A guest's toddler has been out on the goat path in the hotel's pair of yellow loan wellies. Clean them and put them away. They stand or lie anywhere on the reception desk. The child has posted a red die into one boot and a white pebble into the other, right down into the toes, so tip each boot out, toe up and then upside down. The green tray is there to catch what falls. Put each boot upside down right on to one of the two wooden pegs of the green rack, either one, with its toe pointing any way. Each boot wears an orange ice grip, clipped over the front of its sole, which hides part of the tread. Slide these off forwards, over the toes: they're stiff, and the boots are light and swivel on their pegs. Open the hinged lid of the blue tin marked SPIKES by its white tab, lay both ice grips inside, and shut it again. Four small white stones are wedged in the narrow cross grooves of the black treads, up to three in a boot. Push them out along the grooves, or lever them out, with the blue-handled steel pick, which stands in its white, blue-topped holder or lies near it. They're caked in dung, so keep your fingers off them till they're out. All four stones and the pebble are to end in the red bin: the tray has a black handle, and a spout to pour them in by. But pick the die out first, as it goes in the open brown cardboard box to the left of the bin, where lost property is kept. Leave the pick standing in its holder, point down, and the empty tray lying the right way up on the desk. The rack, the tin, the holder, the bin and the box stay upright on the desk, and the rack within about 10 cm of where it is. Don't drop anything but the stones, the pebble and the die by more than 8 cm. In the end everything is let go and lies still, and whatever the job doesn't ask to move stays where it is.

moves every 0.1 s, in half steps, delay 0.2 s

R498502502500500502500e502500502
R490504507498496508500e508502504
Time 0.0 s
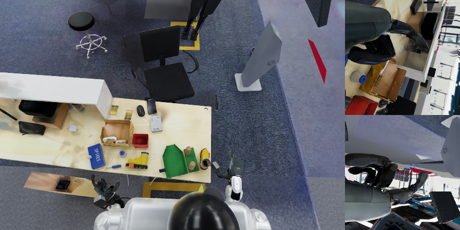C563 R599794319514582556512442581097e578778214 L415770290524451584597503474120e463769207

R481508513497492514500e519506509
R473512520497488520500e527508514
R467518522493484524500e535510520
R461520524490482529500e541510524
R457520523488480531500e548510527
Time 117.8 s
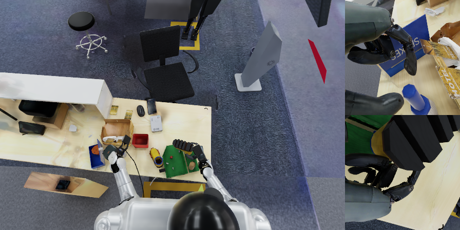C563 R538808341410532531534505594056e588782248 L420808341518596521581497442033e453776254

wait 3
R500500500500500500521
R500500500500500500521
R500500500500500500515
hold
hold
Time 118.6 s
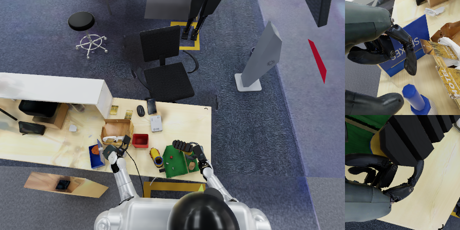C563 R538808341411532531534505594064e588782248 L420808341518596521581497442033e453776254

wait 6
R508490500496502508500e504500494
R526462496492504527500e511502479
R549426487491504547500e520504461
R562396472493498554500e527504446
R564384460499492552500e529500444
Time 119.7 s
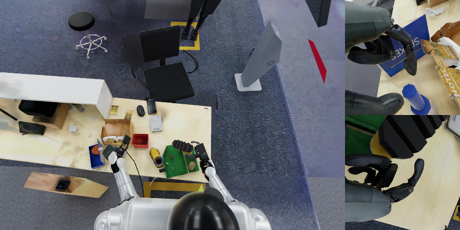C563 R541801341407520532535514593065e589782246 L420808341518596521581497442033e453776254

R553392455504490540500e525498450
R534430464505492524500e518498465
R513474481502496508500e507498484
R506498494
hold
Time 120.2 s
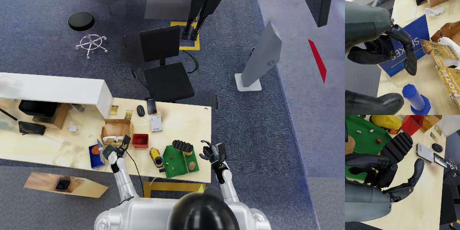C563 R554777334405485526522523595065e595782236 L420808341518596521581497442033e453776254

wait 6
R492498500502498504500e498500504
R474490502507490512500e493502514
R452480503511480523500e484502529
R438464506516474537500e477502543
R430450504519470547500e469500554
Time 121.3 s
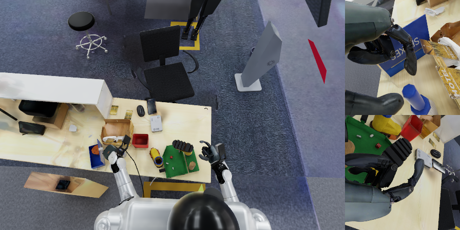C563 R550775333404478520515522596065e594782237 L420808341518596521581497442033e453776254

R434436502521468555500e466496562
R446426501524470563500e462492566
R464424504522474569500e460488570
R482426505520476571500e460484570
R498434508516482569500e460480566
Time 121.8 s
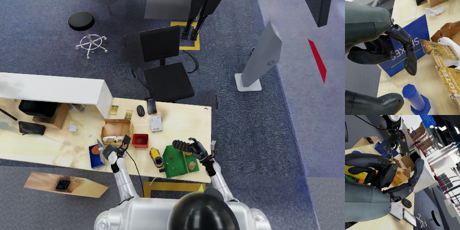C563 R536761332427433487481502598065e586781250 L420808341518596521581497442033e453776254

R511444513512486565500e463478560
R519456515509488558500e467476554
R519468515507492546500e473478544
R515480511504496534500e478482531
R506488508501498520500e487488521
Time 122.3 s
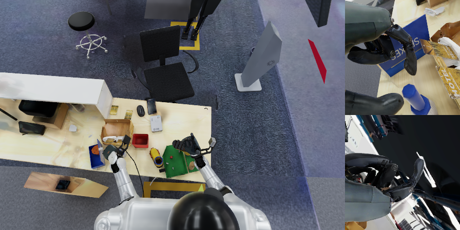C563 R539748333479407470475476594065e578777264 L420808341518596521581497442033e453776254

R500494504500498508500e495494510
hold
hold
hold
hold
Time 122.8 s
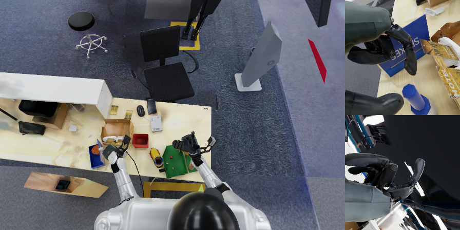C563 R540746334492405469476472593065e575775268 L420808341518596521581497442033e453776254

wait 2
L500500500500500500540
L500500500500500500540
L500500500500500500522
L500500500500500500508
L500500500500500500505
hold
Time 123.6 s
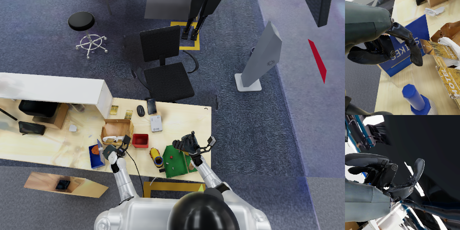C563 R540746335492405469476472593065e575775268 L420808341518596521581497442069e453776254

L500500500500500500505
L508498502500504500500e500500498
L534494506498516504500e500500496
L569490510496530508500e502502492
L599488508495544512500e501502488
L620488501493552514500e501504486
L636490488491558515500e501504484
